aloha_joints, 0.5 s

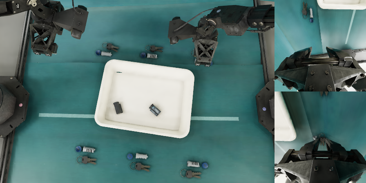R joints -36 12 32 1 47 -31, 201 -200 18, -1 -2 -100, 99 -12 -1, 22. L joints 41 -11 34 0 68 48, 179 257 131, -1 2 -100, -99 13 2, 60. Camera -179 -3 797, 29 2 -96, 2 -100 -2
[0.716, -0.196, 0.600, 0.000, 1.182, 0.841, 0.99, -0.634, 0.208, 0.560, 0.016, 0.824, -0.536, 0.35]

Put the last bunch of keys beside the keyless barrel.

[0.716, -0.196, 0.600, 0.000, 1.182, 0.841, 1.00, -0.637, 0.207, 0.568, 0.016, 0.817, -0.539, 0.60]
